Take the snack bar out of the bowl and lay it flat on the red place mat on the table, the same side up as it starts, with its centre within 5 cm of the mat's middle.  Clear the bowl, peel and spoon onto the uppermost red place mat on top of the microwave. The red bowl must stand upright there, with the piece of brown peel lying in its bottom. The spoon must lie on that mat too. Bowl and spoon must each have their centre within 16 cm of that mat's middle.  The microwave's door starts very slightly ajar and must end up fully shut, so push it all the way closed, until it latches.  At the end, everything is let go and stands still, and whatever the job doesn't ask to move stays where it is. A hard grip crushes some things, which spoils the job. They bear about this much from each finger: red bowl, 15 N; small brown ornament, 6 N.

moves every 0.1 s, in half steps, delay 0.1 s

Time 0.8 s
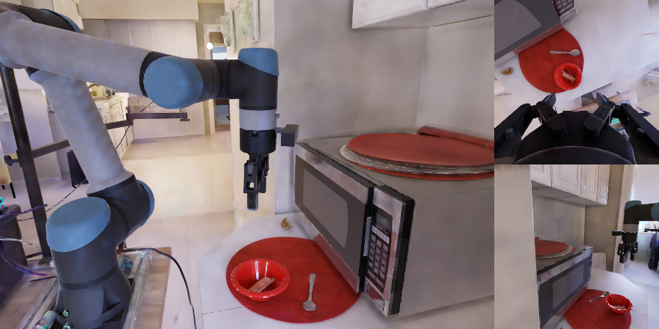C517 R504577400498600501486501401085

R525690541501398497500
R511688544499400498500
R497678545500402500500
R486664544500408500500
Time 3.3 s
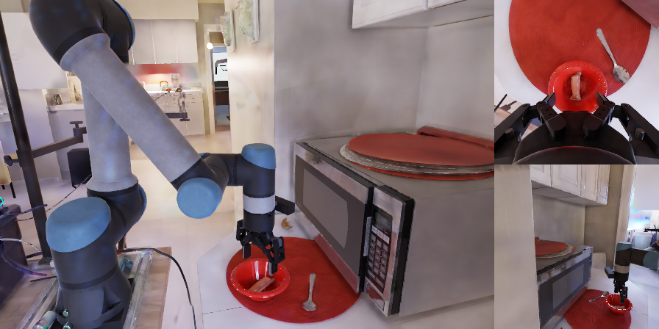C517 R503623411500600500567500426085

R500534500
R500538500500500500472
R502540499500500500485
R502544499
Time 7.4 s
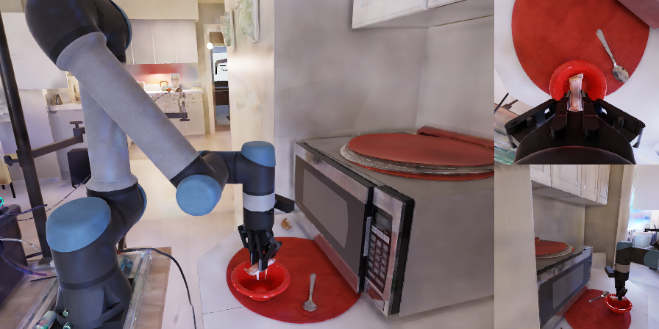C517 R503620411499600500568501426020

hold
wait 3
R511500508
R520500516
R527500524
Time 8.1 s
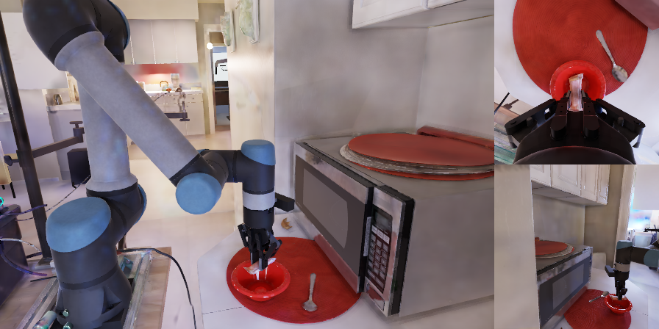C517 R504620411500600500568500426020

R533502530
R534502532
R534504533
R535504535
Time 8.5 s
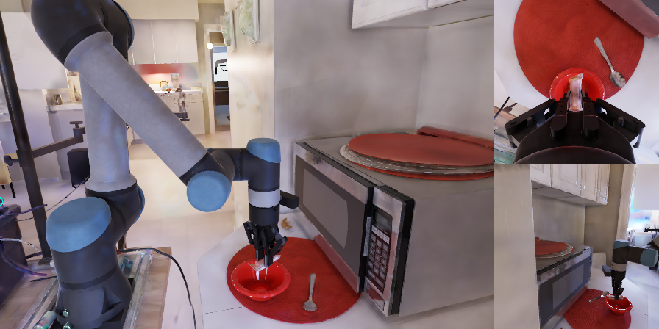C517 R508619415500600500567500426020

R534504532
R534504532
R534504532
R534504533
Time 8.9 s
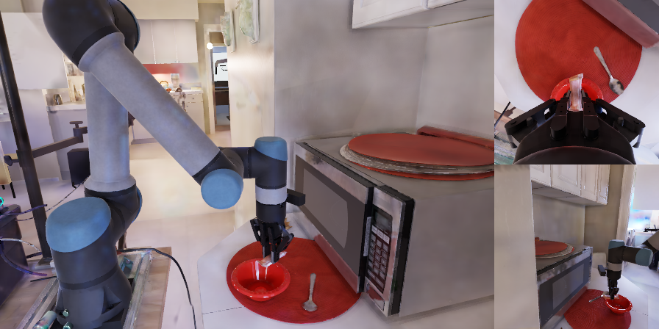C517 R512619418500600500567500426020

R534504533
R535504535
R535504535
R535504535
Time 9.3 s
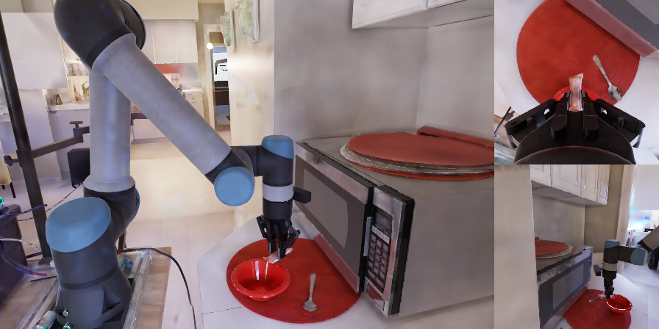C517 R517619422500600500567500426020

R532504533
R532508533
R532512533
R532514533
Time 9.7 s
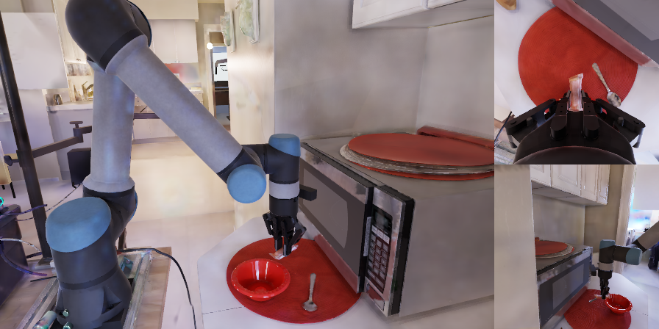C517 R521620426500600500567500426020

R533516534
R533518534
R534518533
R532518533
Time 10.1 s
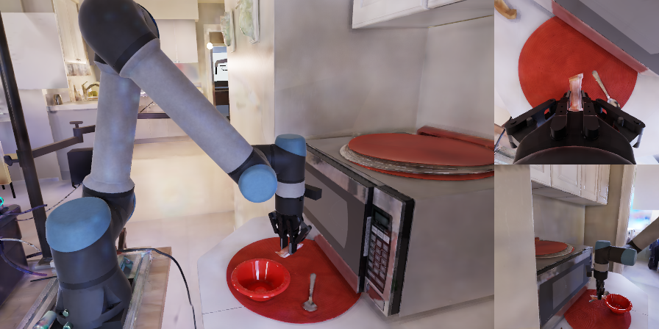C517 R525621430500600500567500426020

R525526525
R517534518
R509542513
R505548509
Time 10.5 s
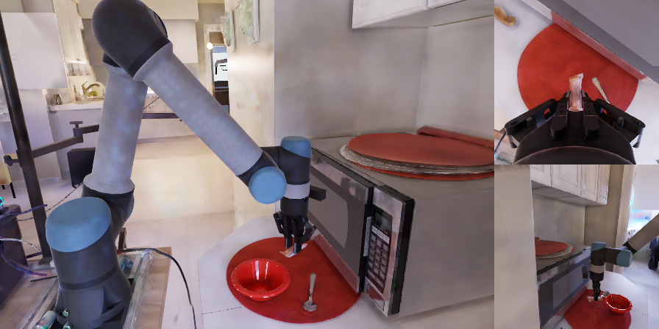C517 R528624432500600500567500426020

R504548507
R501550506
R500552504
R497548504
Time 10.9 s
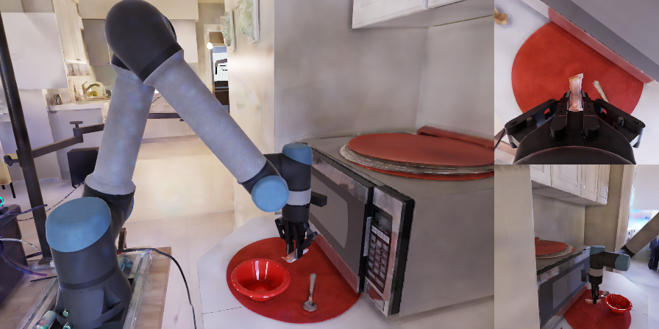C517 R529629433500600500567500426020

R495542503
R495536503
R494532501
R494530501
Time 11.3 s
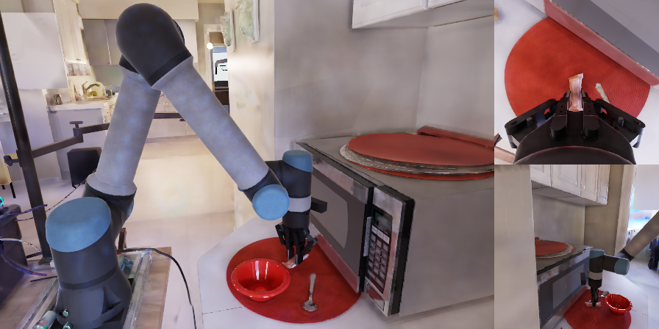C517 R529633433500600500567500426020

R494524501
R494520501
R494514501500500500514
R494512501500500500514
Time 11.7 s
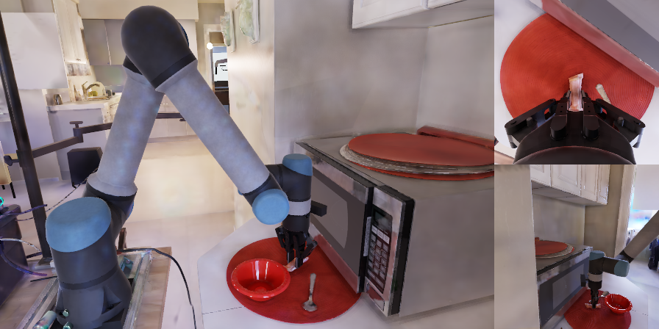C517 R529635433500600500567500426020

R494508501500500500514
R494508501500500500514
R494506501501500502508
R496506502
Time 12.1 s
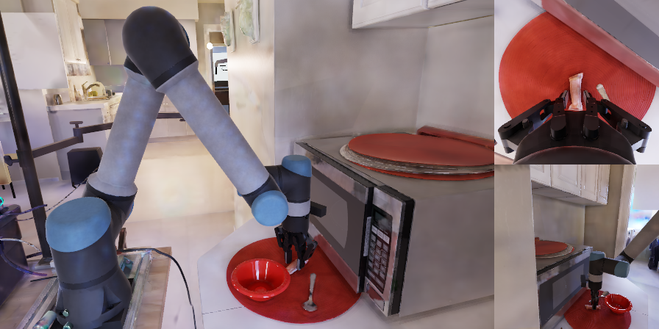C517 R529636433500600500567500426034

R496504502
hold
hold
hold
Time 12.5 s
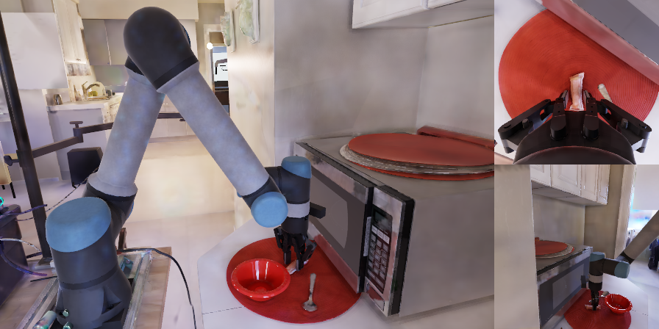C517 R528637433499600500567501426034

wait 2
R502486499
R502474499
R502462499
R504452500
R504458500
R506456499
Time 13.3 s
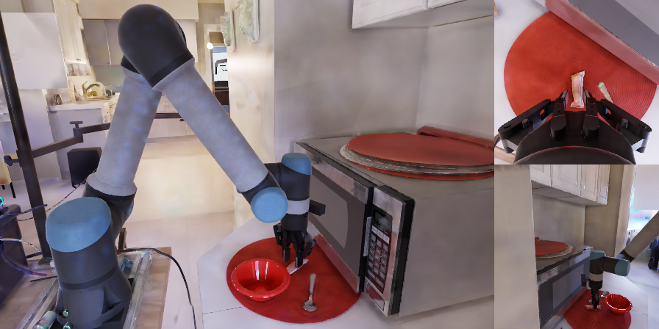C517 R528633433499600500567501426034

R506454499
R506450499
R507446501
R507454501
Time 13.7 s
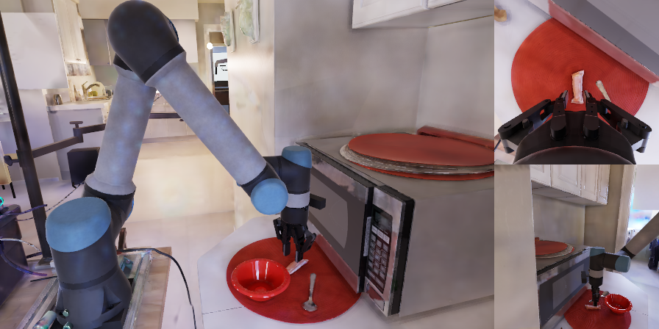C517 R528628433499600500567501426034

R506466499
R504476500
R504484500
R504490500
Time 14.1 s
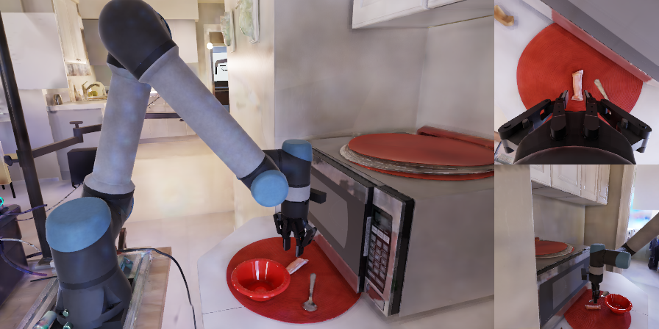C517 R528625433499600500567501426034

R506492499
R507492501
R506494499
R504494500
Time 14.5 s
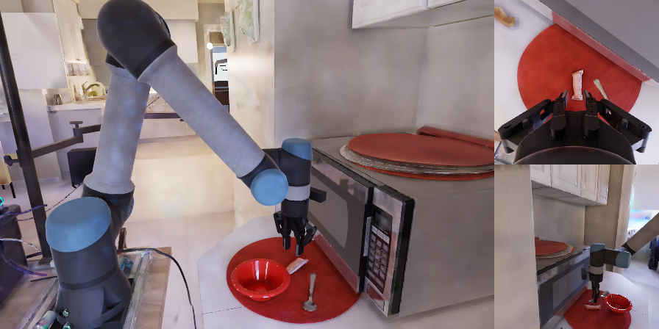C517 R528624433499600500567501426034

R503496501
R502498499
hold
hold
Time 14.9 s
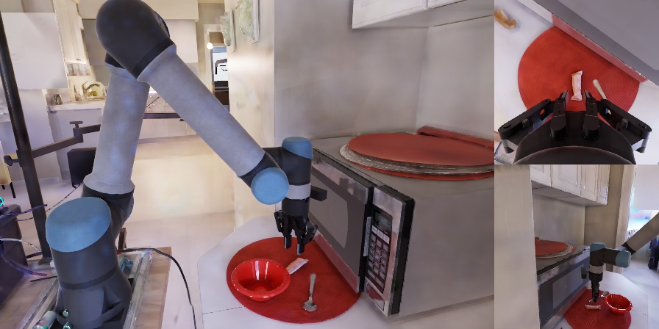C517 R529623433500600500568501426034

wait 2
R499502498
R501504490503496501500
R503504480505490502500
R505506468513484502500
R506506453517476502500
R508506441522470502500
R510504431527466499500
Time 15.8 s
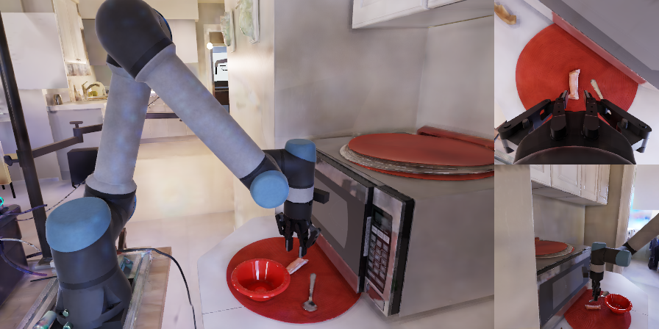C517 R530624429499600506573505432034

R510502423529462495500
R510500419532458492500
R510498415533458486500
R511496412533456482500
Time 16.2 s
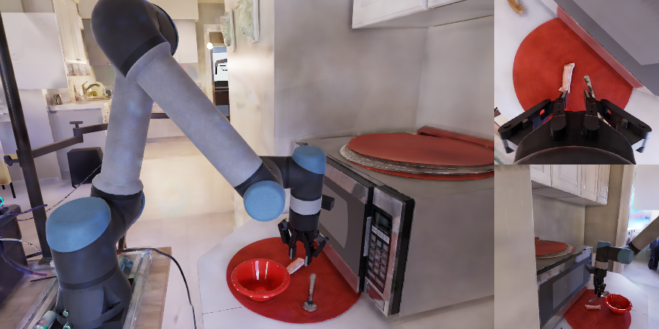C517 R531624419499598518583511445034

R509492413532458480500
R511490416530460476500
R509488422528464473500
R508488427524468473500
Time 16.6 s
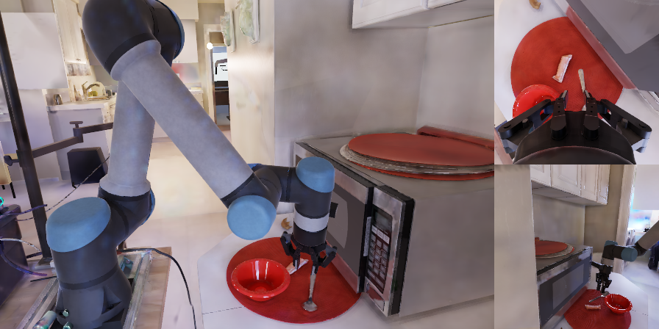C517 R533623409503595531592509462034

R506490437520472475500
R505490447517478477500
R502492462511484483500
R501496477508490489500
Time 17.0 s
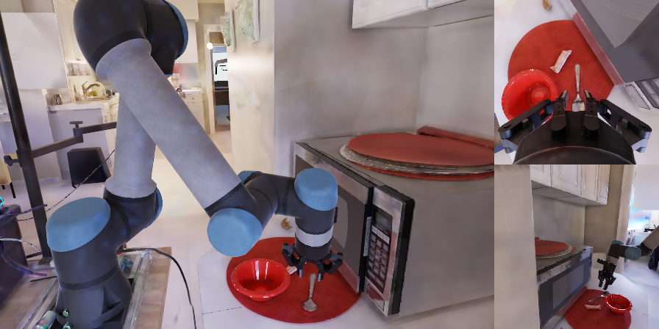C517 R534622401509592539596502473034

R498498488503494494500
R499500494
hold
hold
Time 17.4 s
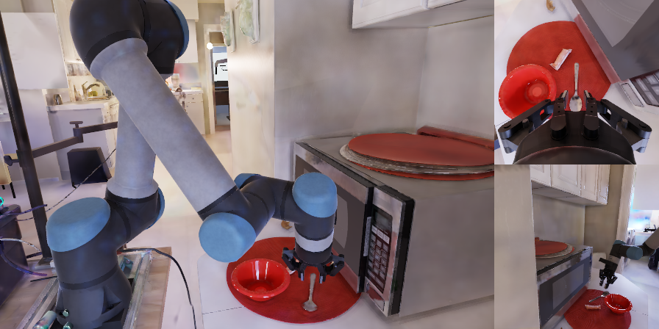C517 R534621399510591541597500475034

hold
hold
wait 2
R501510506500502500491
R503522510500502500491
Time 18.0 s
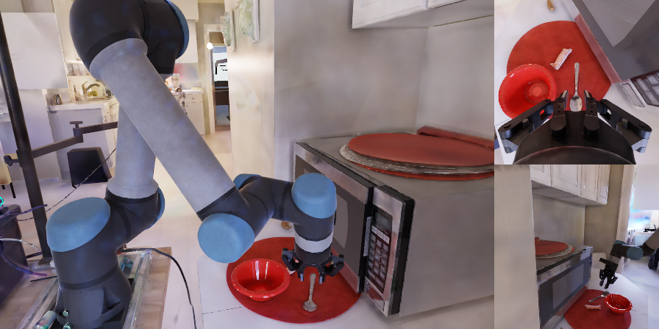C517 R534621399510591541597500476034

R504532516500504500491
R504534516
R503538519
R503542519
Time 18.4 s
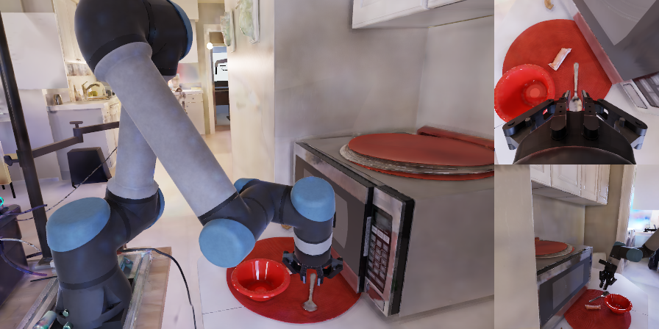C517 R535625401511591540597499474025

R504544520
R503540519
R503542519
R503540519
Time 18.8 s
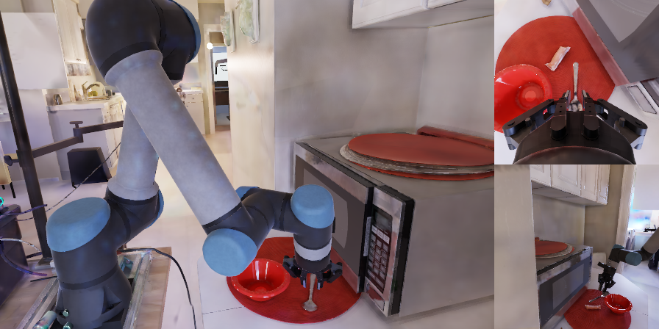C517 R535629403512591540597499474025

R502542520
R502534515
R502528515
R501524513
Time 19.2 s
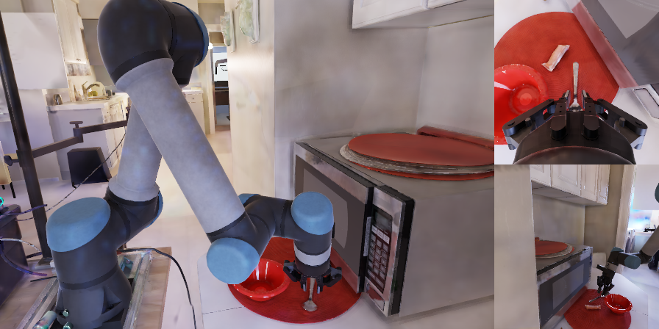C517 R536633404512591540597499474025

R500522512
R500522512
R500518509
R499514507
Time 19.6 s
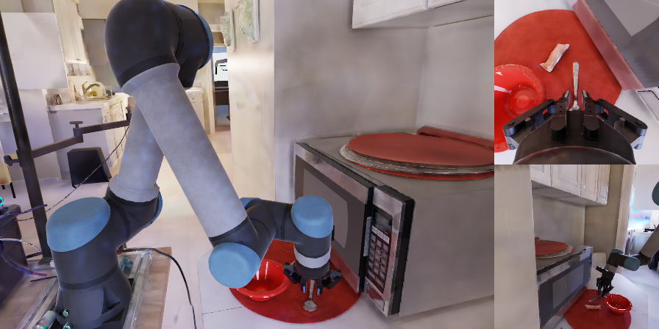C517 R536635406512591540597499474025

R498510505501500502475
R500506504501500502475
R499506503501500502475
R499504503
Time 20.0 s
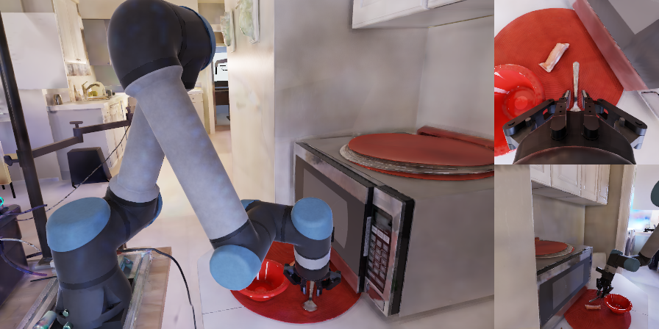C517 R536636406511591541597500474011

R501502502501500502489
R498502501501500502491
R498502501501500502491
R498502501500500500491
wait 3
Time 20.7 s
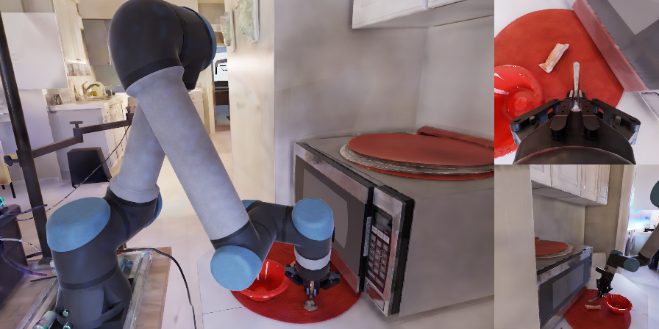C517 R536636406511591541596500474010

hold
R497490499
R497478499
R497470499
R497460499
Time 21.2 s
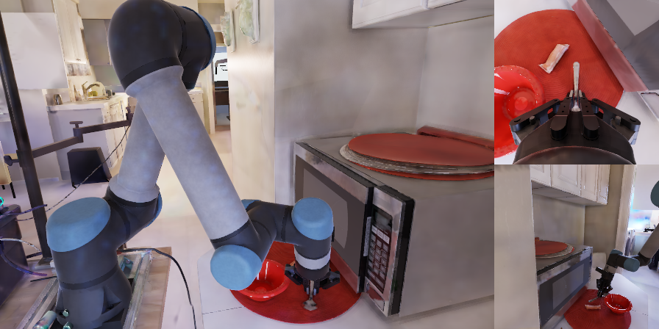C517 R536635406511591541596500474010

R499454498
R501454497
R503464496
R504474498
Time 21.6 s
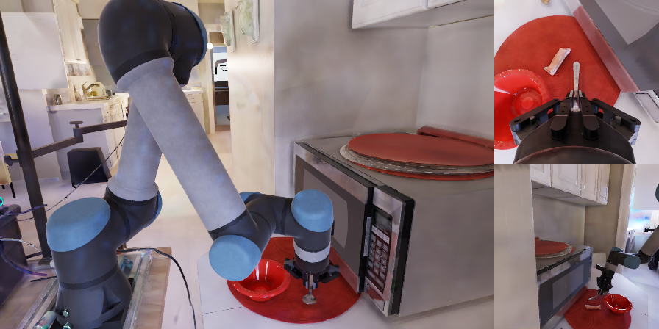C517 R535631407511591541596500474010

R504482498
R504488498
R503490496
R503492496
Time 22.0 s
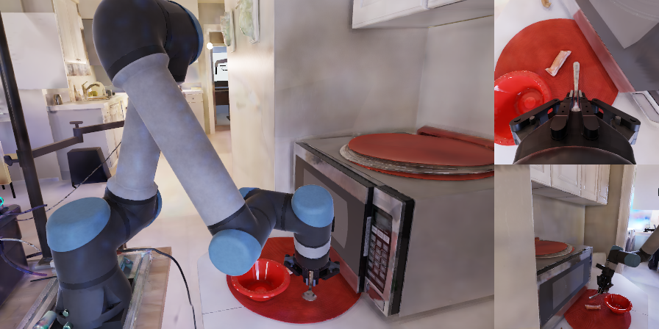C517 R535629407511591541597500474010

R503494496
R503496496
hold
hold
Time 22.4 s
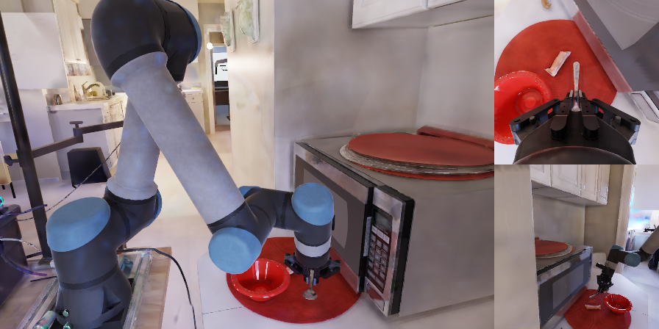C517 R536628406511591541597500474010

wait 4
R503490505501502502491
R510460518499506503491
R519412538498512501491
R523354563496518502491
R520296590496524502491
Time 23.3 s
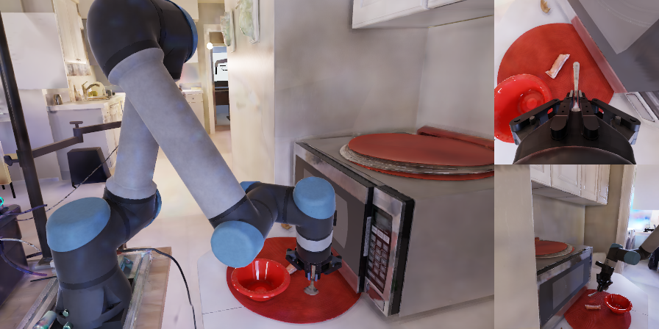C517 R537622408512591540596500471010

R506248613496530502491
R498290595498524501491
R475268608498528501491
R449256615500528500491
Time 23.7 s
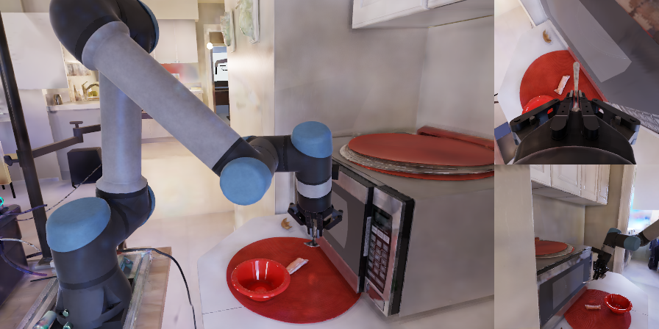C517 R539596420516592537592500461010

R453306592500524500491
R432292597502524499491
R416300592504524498491
R410310586504522498491
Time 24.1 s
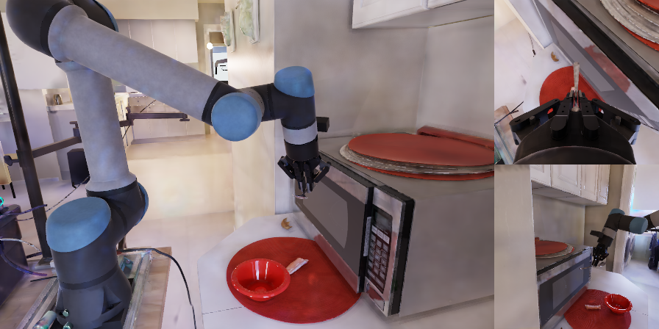C517 R533570431520591535587500451010

R418344571504518498491
R440394549504512498491
R462436530502508499491
R479466516
